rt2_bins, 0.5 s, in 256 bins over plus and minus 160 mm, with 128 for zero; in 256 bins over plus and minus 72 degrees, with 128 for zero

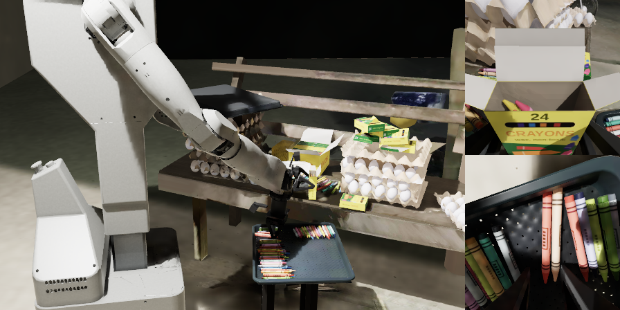R 530 -117 -64, -11 -3 -99, 48 87 -8, 31. L 717 51 57, 93 -28 -26, -29 -96 0, 71. Base. Camera 91 -1737 856, 16 93 -34, 99 -17 0

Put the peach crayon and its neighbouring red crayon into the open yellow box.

0 128 132 128 129 128 128 172 128 128 128 128 128 128 69 128 128 128
